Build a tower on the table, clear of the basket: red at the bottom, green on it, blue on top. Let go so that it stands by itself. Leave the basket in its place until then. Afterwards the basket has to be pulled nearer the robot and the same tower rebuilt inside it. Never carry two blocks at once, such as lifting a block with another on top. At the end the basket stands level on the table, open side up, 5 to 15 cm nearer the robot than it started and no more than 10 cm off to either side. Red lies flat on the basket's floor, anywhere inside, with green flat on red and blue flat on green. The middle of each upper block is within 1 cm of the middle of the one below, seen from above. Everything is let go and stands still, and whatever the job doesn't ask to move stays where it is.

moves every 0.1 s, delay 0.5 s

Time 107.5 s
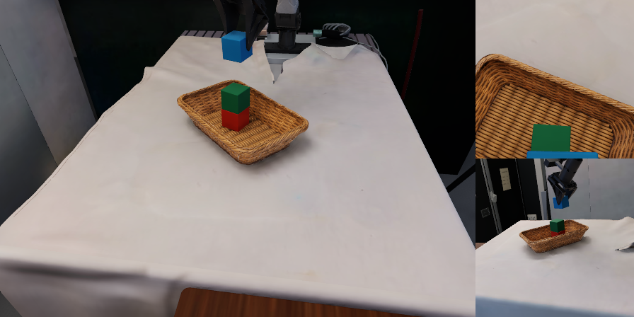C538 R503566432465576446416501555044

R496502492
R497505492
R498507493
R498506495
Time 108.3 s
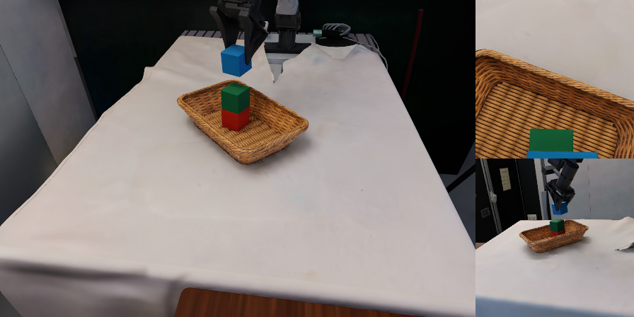C538 R503572430464578449418500557044

R500504500
R500504500
R500503500
hold
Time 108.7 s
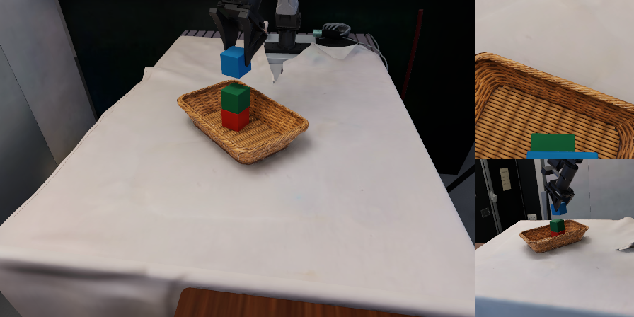C538 R503573429464577448418500557044

hold
hold
hold
R499505497
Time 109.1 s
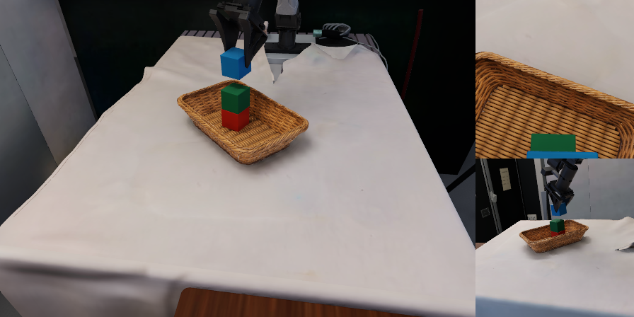C538 R503573429463578449418500558044

R498509494
R498511493
R498512493
R499510494
R499507494
R498506494
R498506494
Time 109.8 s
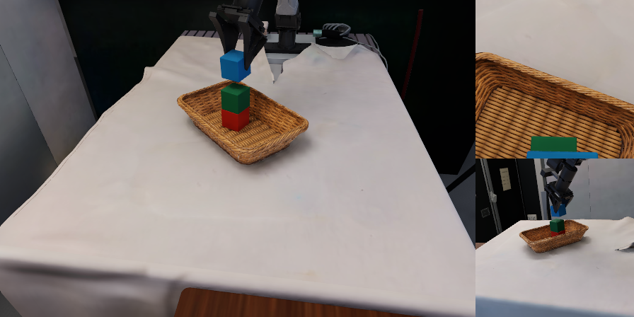C538 R502575428463578449418500558044

R498507495
R499504496
R500502498
hold
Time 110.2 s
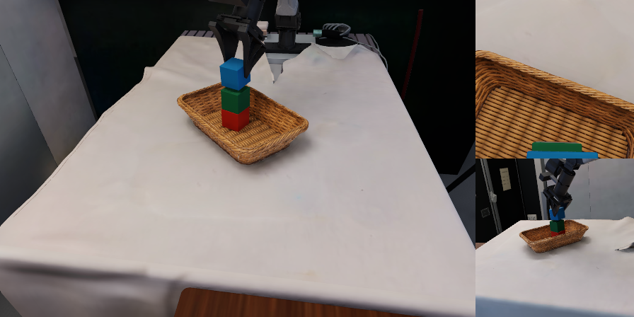C538 R502578426464578449418499558044

hold
hold
hold
hold
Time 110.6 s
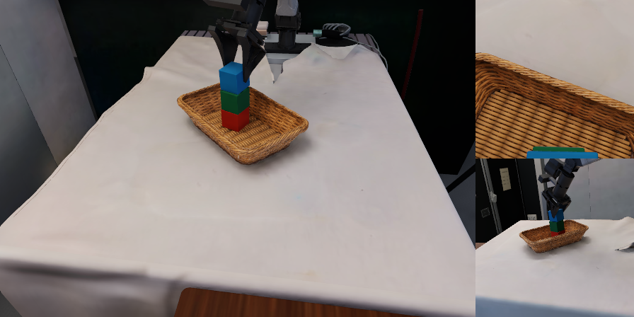C538 R502580424463578449418499558044

R500501500500500499531
R500501500500500499531
R500501500500500499526
R500500500500500499505
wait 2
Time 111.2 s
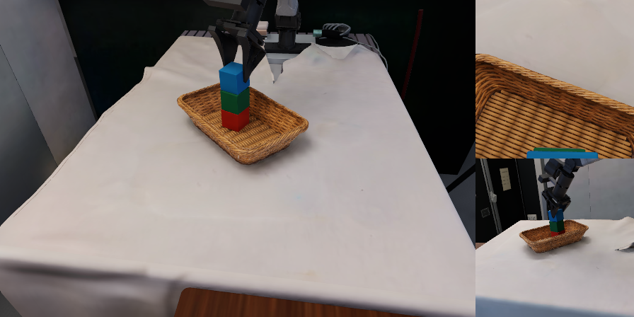C538 R502580424463577449418499558046

hold
R501489502
R502478503
R506458509
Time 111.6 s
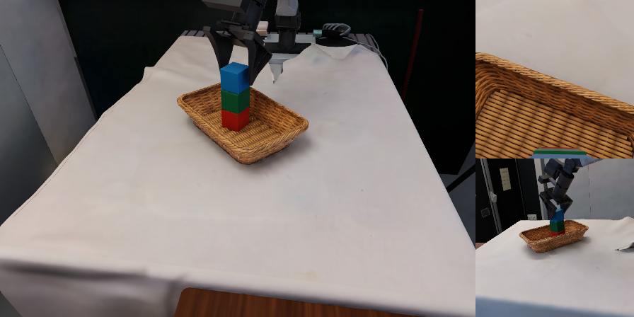C538 R502581424463578449419500558075

R509440513
R517444524
R526453535
R532462543
R524472535
R519480531
R515487529
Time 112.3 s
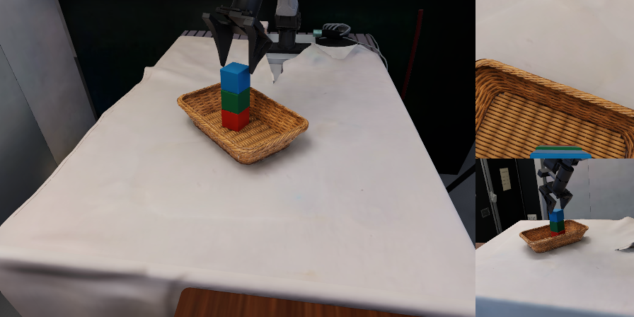C538 R502574425463578449419500558075

R516491530
R515486525
R512483521497501502500
R508483517497502502500
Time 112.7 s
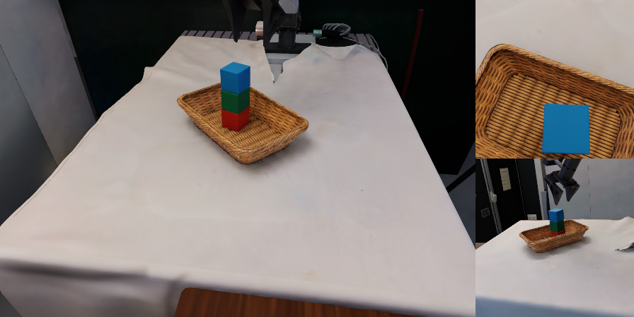C538 R510563434465578448418501557075

R506485515498502503500
R505487513498501503500
R506489514
R506488515
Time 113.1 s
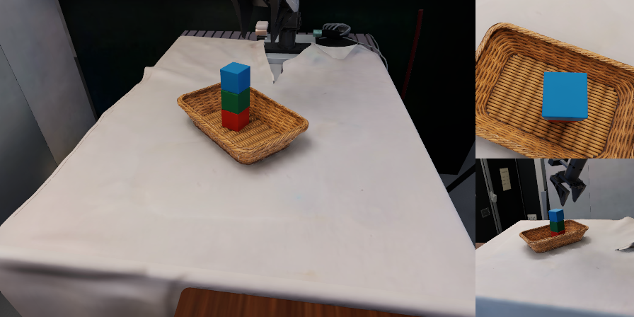C538 R515564441466580450418501557075

R505486513497501502500
R505485513497501502500
R503486510497501502500
R501488508498501502500
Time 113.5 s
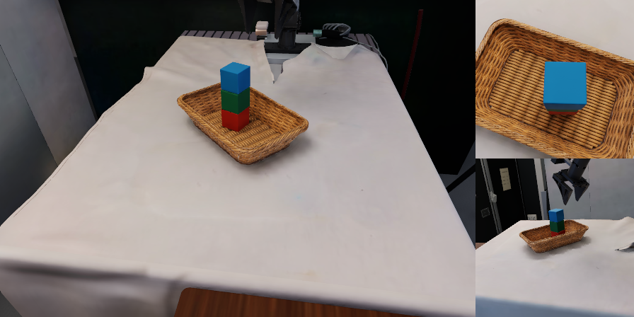C538 R517562444466579450418501557075

R500489507498501502500
R500490506498501502500
R500490507498501502500
R500490507498501502500
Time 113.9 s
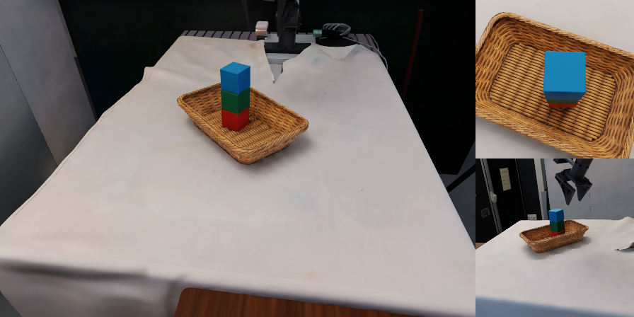C538 R519562447466579450418501557075

R500490505
R500492503
R500497502
hold
hold
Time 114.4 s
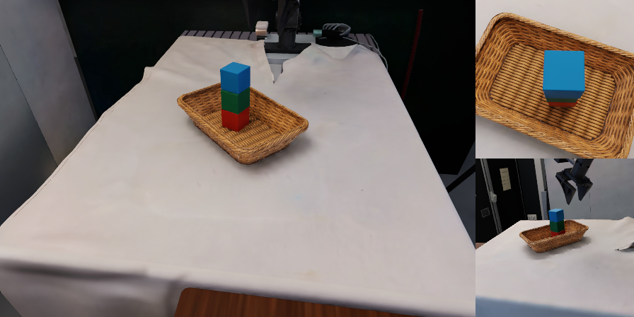C538 R519561448465579449418501557075

hold
hold
hold
hold
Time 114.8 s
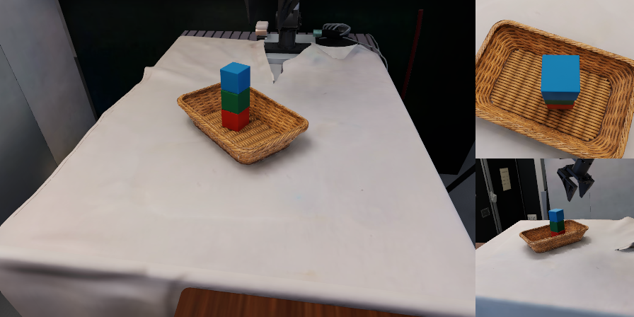C538 R519559449464577448418501558075

hold
hold
hold
hold
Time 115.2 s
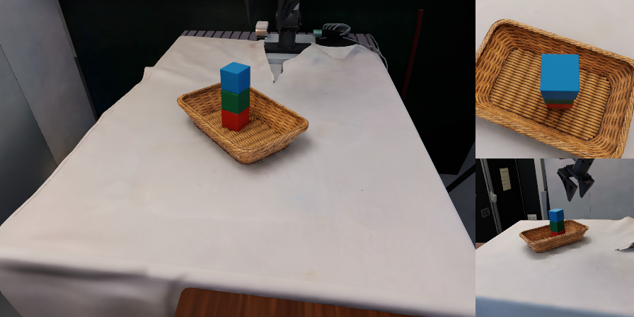C538 R519559449464577448418501558075

hold
hold
hold
hold
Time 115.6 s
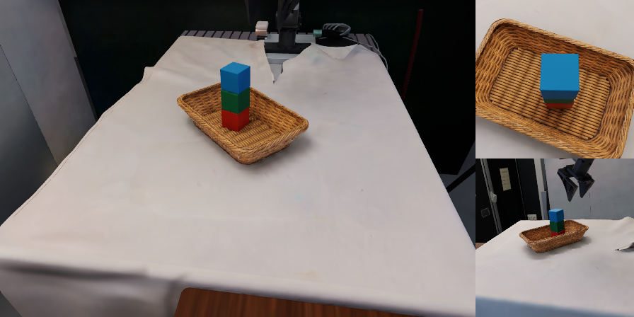C538 R519559449464578448418501558075

done
